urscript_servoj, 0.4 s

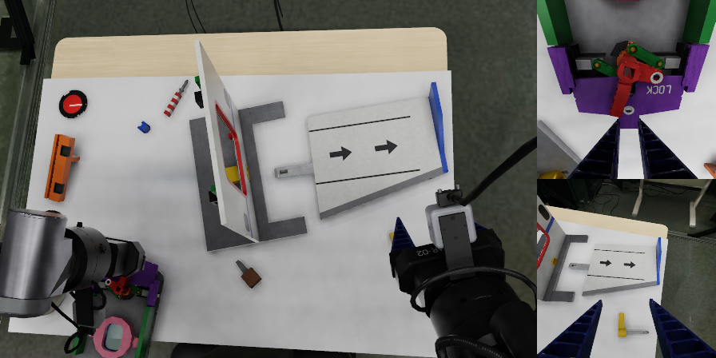R joints 46 -40 -10 -138 -49 35 -103, 244 -320 200, 72 19 -67, 25 -97 0, 60. L joints -49 50 -94 -116 -152 -65 -1, 202 153 35, 8 0 -100, 14 99 1, 24. Camera 155 -203 856, 21 13 -97, 3 -99 -13
servoj([0.8032, -0.6949, -0.1828, -2.4068, -0.8487, 0.6046, -1.7892]) # right
rq_move(107) # right
servoj([-0.8583, 0.8649, -1.6470, -2.0275, -2.6455, -1.1266, -0.0106]) # left
rq_move(197) # left

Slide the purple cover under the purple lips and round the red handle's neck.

rq_move(106) # right
servoj([-0.8488, 0.8689, -1.6517, -2.0398, -2.6605, -1.1324, -0.0198]) # left
rq_move(213) # left
